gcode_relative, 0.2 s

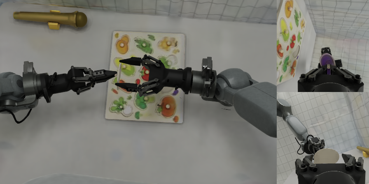R 451 53 159, 0 100 0, 95 0 -31, 81. L 445 70 161, 32 -95 -5, 16 0 99, 10. Camera 105 -37 1086, 31 4 -95, 12 -99 0

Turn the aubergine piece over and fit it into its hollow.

T1 G91 G1 X-0.7 Y-10.4 Z-0.5 A0.0 B0.0 C-0.2 S80.7
T2 G91 G1 X3.7 Y3.2 Z2.6 A0.9 B0.1 C-0.5 S0.0
